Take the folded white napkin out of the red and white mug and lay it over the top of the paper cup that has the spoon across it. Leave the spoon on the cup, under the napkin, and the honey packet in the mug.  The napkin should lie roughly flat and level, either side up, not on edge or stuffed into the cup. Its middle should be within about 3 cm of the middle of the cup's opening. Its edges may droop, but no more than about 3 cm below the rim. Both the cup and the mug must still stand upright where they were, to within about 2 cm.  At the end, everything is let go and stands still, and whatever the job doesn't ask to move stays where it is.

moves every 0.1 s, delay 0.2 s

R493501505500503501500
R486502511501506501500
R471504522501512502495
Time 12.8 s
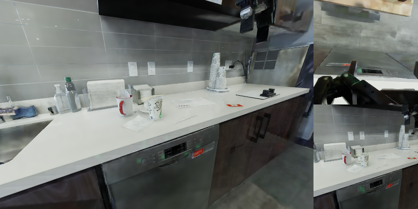C518 R558487319493598481415485449087e611424222

R458506532502517503495
R446507541502522504492
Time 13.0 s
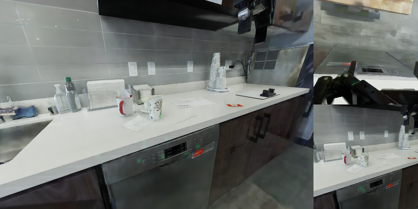C518 R556488321492598483414484452086e610423224

R439507548502525505500
R436507552501527505492
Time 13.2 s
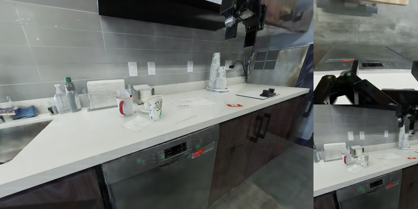C518 R549489326488598485410483460082e608422227

R436507555501528505495
R436506556501529505492
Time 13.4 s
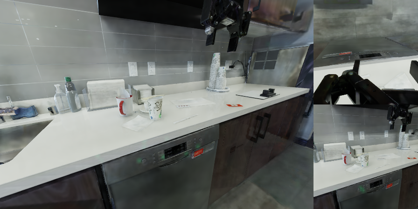C518 R540491332484598489406481471077e604420232

R435506556501529505495
R435506555501529505493
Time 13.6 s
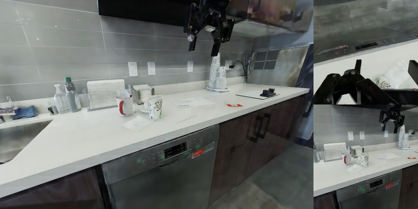C518 R531492340480598493404479484072e600418238

R434506555501529506500
R434506556501528506492
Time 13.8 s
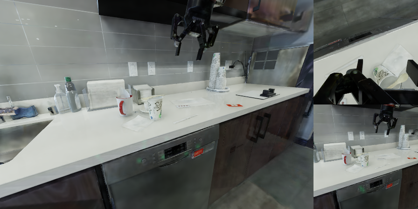C518 R522494347477597497403477497068e596417244

R434507556501528506495
R434508556501528506492
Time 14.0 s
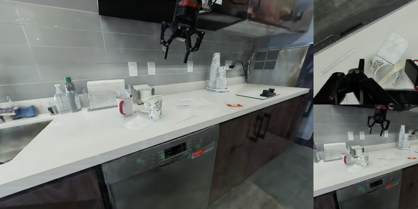C518 R512495354474597503404474510064e592417250

R434509557501528506500
R435509558501528505492
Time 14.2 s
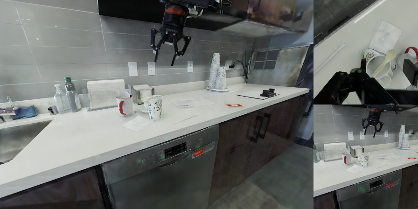C518 R503496361472596507407471523060e588417257

R435510558501528505500
R434510559502529505492
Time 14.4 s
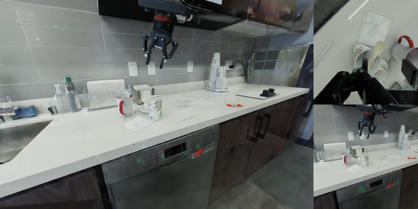C518 R494498369470595512412468535055e584419264

R433511558502529506500
R431513558502528506495
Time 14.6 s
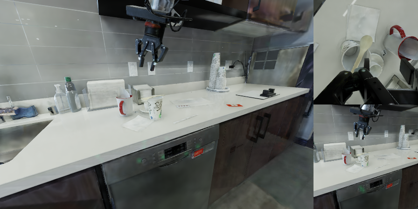C518 R486500376471594518418466547051e579421272

R431515557502528506500
R432517558501520505500
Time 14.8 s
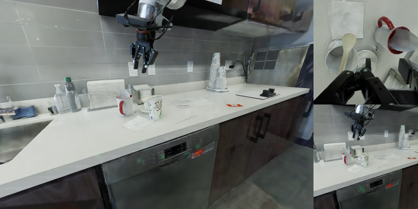C518 R477502383471593523427463557047e574424279

R433519558501513503500
R440517554500507502500
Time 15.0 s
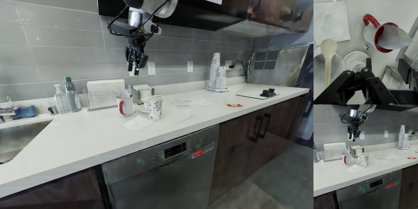C518 R468504390472592528435461565046e569430286

R448516549500504500500
R461512539499503500500
